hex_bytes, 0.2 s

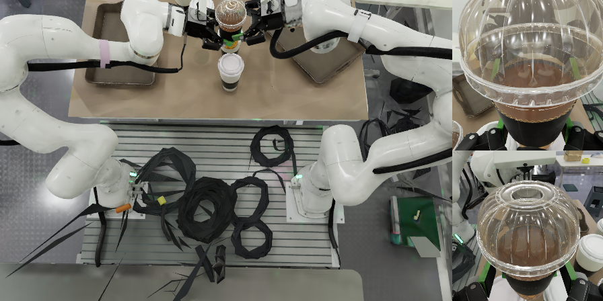R 33 805 630, -94 35 2, 2 0 100, 82. L 29 848 632, 94 34 -1, -1 0 -100, 63. Camera 1102, 1 97 26, 100 -1 0

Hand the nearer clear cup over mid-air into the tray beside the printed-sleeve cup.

802800855800800800022800800800800800800B94
